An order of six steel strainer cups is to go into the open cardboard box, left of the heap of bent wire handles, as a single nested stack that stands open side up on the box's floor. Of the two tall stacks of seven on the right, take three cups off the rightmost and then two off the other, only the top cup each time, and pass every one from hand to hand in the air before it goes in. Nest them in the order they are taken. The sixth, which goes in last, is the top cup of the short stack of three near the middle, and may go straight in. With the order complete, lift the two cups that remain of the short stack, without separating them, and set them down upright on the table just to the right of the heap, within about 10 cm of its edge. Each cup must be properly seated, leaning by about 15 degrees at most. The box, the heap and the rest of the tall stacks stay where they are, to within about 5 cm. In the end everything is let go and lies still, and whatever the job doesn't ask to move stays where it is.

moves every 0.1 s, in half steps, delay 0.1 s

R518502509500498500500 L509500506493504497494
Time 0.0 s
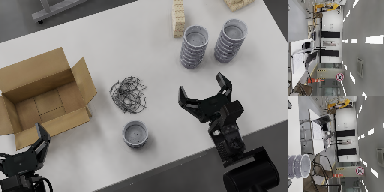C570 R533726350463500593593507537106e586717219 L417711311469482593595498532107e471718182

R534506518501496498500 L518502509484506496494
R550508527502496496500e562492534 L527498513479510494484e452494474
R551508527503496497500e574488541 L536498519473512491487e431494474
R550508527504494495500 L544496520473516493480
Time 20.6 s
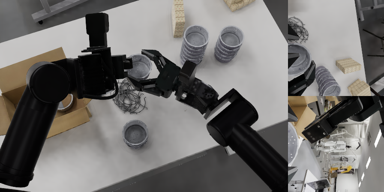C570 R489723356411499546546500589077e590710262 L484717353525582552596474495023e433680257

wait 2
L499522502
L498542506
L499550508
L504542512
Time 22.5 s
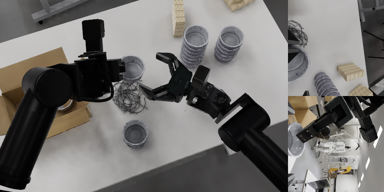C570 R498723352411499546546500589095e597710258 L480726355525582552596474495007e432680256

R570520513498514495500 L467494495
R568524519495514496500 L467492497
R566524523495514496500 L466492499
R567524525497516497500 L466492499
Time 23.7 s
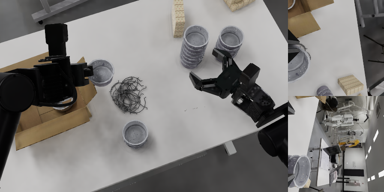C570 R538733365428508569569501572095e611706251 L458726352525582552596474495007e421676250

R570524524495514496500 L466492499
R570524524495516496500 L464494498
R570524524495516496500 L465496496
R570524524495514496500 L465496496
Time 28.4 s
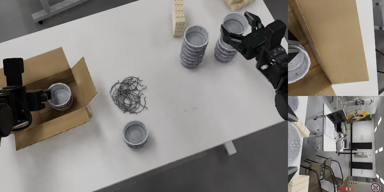C570 R562727395449517585586500551076e609701265 L423762348525581552596474495007e419680246

R451488472500488500490 L498506499500500500518
R440494467500486500490 L500472500500500500514e491500490
R440502467498486499490 L500442500
R447504470500488500490 L510424506
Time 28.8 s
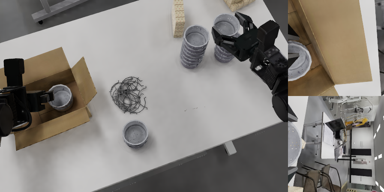C570 R552723390443517581582500558076e610701263 L423760347525582551596474495023e418679245

R454502475500490500490 L519426506
R456504476499490502490 L523426507
R472502484500494500490 L512454507
R474504485500494500490 L512452507
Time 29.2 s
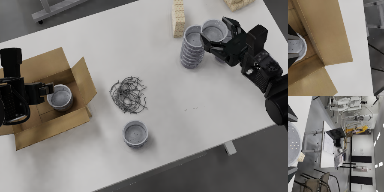C570 R544723386438517577578499563076e610702263 L427747348525582551596474495023e414676243

R465502479500492500490 L519442501
R458502476499492502490 L524424510
R472502484e490510494 L514452508
R472506484498494499490 L519456506
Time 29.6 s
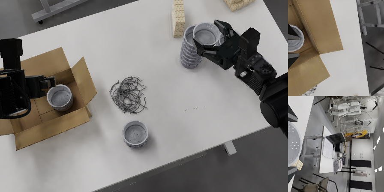C570 R538723382435516574575499566076e609703262 L430736348525582551596474495023e413674243

R465502479498492499490 L532448502
R458500476500490500490 L539434509
R447500472499488502490 L550442510e516504515
R439500469499488502490 L556452510e521510517
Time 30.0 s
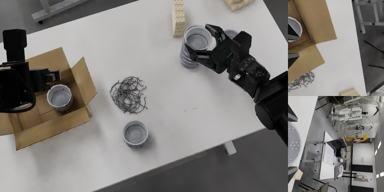C570 R532724379431517570571499570076e608704262 L437726349524582551597474495023e414673245

R436498467502488501490 L566468507
R437498468500486500490 L566478507
R437498468499486502490 L569488506
R437496468501486503490 L571494507
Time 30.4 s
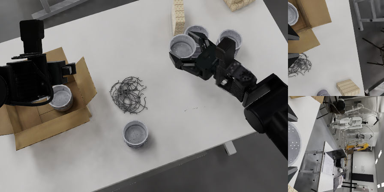C570 R520724372425518564565499576076e605705262 L449719350525582552597474495023e419675248

R436498467499486502490 L571498507
R436494467500488500490 L571498505
R436494467502488501490 L569498504
R436496467501486503490 L569498506
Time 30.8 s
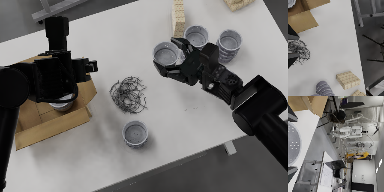C570 R508724366420517557558499582076e602706263 L463718351525582552597474495023e424678252

R461498480499492502490 L543500505
R467498485500494500490 L538502502
R463498481500492500490 L540502503
R459498479499490502490 L549502502
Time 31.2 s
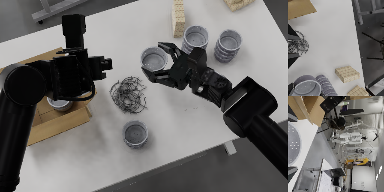C570 R499724362416517552553499585076e599707264 L472717353525582552596474495023e429680254

R475498488 L528502501
R480498490500496500490 L520502499e501496503
R479500489 L522502500e501496503
R477498488500496500490e484506496 L521502502
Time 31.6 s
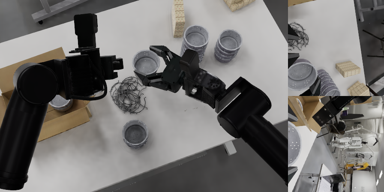C570 R495724359414517549550500587076e597707265 L478717353525582552596473495023e432680255

R480498490 L518500503
R486496492501496503490 L516498502
R487500490 L514498502
R484502491 L516500502
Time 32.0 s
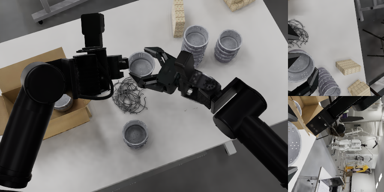C570 R491724358413517547547499588076e595708265 L482717353525582552596474494023e433680256

R484500491500496500490 L514502502
R490498494 L508502501
R496498498 Le496494500
Le494494500
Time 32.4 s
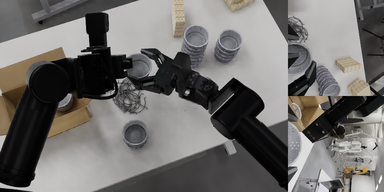C570 R489724356412517545546499589076e594708265 L484717353526582552596473494023e434680257

hold
hold
hold
L500520504
L499540508
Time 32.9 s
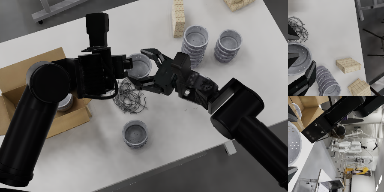C570 R489724356412517545546499589076e594708265 L484717354525581552596474494023e433680257

L501550509
L506544511
L506524507500500500477
L502510501500500500477
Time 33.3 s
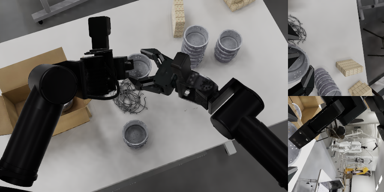C570 R489724356412517545546499589076e594708265 L485724356526581552596473494018e435681257

L498504499500500500487
L496504500499498502493
L496504500499498502493
L495504502500498500493
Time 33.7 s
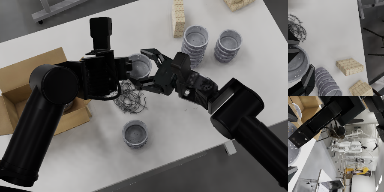C570 R489724356412517545546499589076e594708265 L485725356526581552596473494008e435681257

R503500499500500500520 L495504502
R503500497500500500520 L496504500
R525496486500500500515 L479502498
R548496478498502499505 L468500494
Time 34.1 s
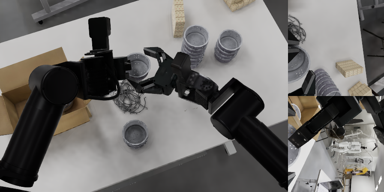C570 R490723356412516545545499589093e595708264 L484725356525581552596473495007e434681257

R561502482 L454498492e466486488
R564506487 L453496494e466484488
R566512503502514501500 L450496495
R566518514505526504500 L453496494
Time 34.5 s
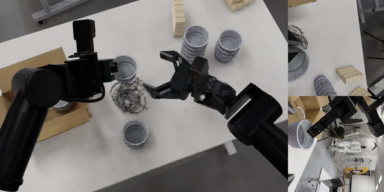C570 R501722353413516547548499588095e604707259 L474726355525581552596473495007e429679254

R562526517505526504500 L451494493
R561528520503526503500 L450492495
R563528526503526503500 L450492495
R561530525503524503500 L450494495
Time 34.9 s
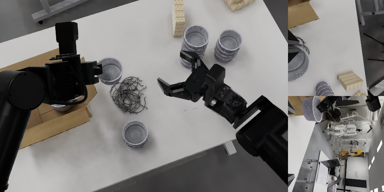C570 R513725357423510563563498578095e606708252 L464726353526582552596473495007e423677251

R563530526503526503500 L448494494
R563530526502526505500 L450492497
R564530524502524505500 L448494496
R563530526503526503500 L448496494
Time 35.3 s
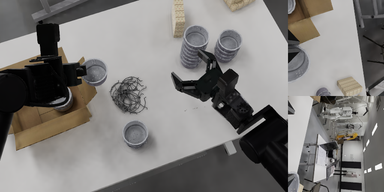C570 R525729363435505576576498565095e605710248 L454726352526581552596473495007e419675249

R540520514500516500500 L469498496
R532518511500512500500 L476498497
R541516517501516503500 L474498494
R541522517501516503500 L465498495
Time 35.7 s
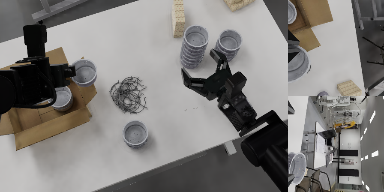C570 R534731367445502583583499555095e603712246 L447726351526581552596473495007e416673247

R525516508500510500500 L482496497
R521512506500508500500 L487496499
R521510506500508500500 L486498498e502500501
R521514506500508500500 L484498498
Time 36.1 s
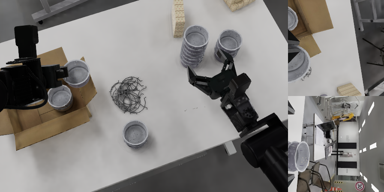C570 R539733369451501587587499549095e601712245 L442726351525581552596473495007e415672246

R519512506500508500500 L492496499
R517512507500508500500 L493498497
R517508507502506501500 L488498497
R517508507500506500500 L488498497
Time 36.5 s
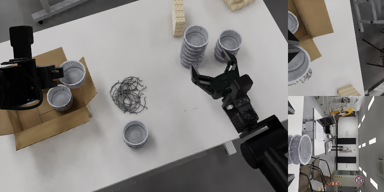C570 R542735370455500589589500545095e600713245 L440726350525581552596473495007e414672246

R515506506 L490498498
R507504503 L496498500
R506506502
R504504502
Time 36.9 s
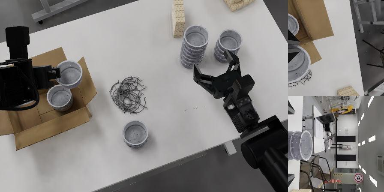C570 R544735370457500590590500543095e600713245 L438726350525581552596473495007e414672245

R504502502 L503498499
L503498499
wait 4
R492502520 L478500495
R482502538 L455500493
R473498550 L437506492
